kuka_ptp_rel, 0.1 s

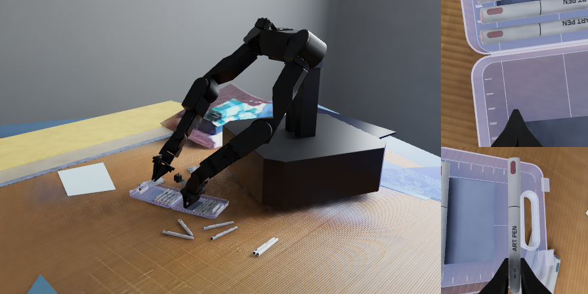R joints -50 7 114 -27 -68 -5 7, 568 -129 61, 60 15 -79, 64 -68 36, 11. L joints 33 -4 -32 26 -5 -30 -20, 483 96 15, 30 -31 -90, -79 -61 -6, 0. Camera 908 1682 881, -32 -88 -34, -94 35 0

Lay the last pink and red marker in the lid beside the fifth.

R: PTP_REL {A1 0.27, A2 -0.63, A3 0.19, A4 1.41, A5 0.14, A6 0.72, A7 -0.40}
R: GRIP(0.0)
